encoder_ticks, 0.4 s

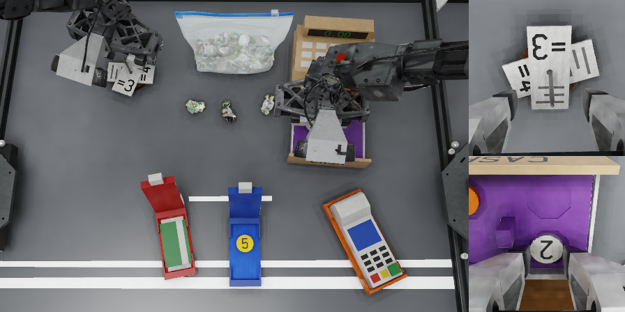R joints -25 14 29 -1 49 -109, 137 -151 37, 0 0 -100, 7 100 0, 26. L joints 42 15 21 0 55 152, 248 189 63, -1 1 -100, 35 94 0, 54. Camera -158 -16 826, 28 1 -96, 0 -100 -1
1765,2209,2375,2038,2606,806,26,2526,2216,2285,2043,2674,3779,54

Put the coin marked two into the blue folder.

1766,2214,2374,2038,2603,807,0,2529,2178,2269,2044,2719,3780,54
